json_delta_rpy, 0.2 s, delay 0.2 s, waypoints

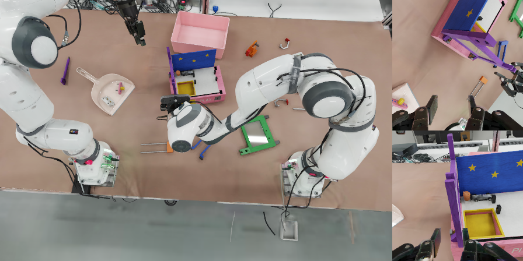R 259 133 191, 82 19 -54, 19 -98 -6, 32. L 468 295 314, -50 -23 -83, -56 -64 52, 44. Camera -207 10 1090, 32 1 -95, 5 -100 1

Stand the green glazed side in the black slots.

{"right": {"position": {"x": -0.8, "y": -7.7, "z": 8.0}, "rotation": {"roll": 0.8, "pitch": -0.7, "yaw": -0.2}}, "left": {"position": {"x": 0.2, "y": 0.5, "z": -0.4}, "rotation": {"roll": -0.3, "pitch": 0.1, "yaw": 0.2}}}
